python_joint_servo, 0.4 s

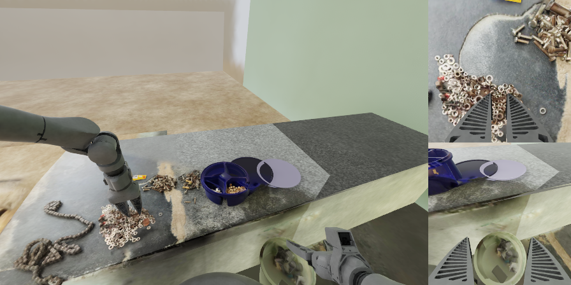R joints -99 -2 15 -151 6 -58 10, 352 -298 11, 71 1 -71, 1 -100 0, 119. L joints -62 57 147 -93 -159 31 41, 470 350 20, 5 2 -100, 34 -94 0, 30. Base. Camera 39 24 638, 84 0 -55, 0 -100 0
right.servo_j([-1.731, -0.043, 0.256, -2.637, 0.108, -1.004, 0.167])
right.gripper.move(0.119)
left.servo_j([-1.084, 0.991, 2.564, -1.626, -2.783, 0.539, 0.722])
left.gripper.move(0.030)
base.move(0.000, 0.000, 0.000)

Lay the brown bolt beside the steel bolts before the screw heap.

left.servo_j([-1.083, 0.990, 2.563, -1.624, -2.783, 0.538, 0.722])
left.gripper.move(0.023)
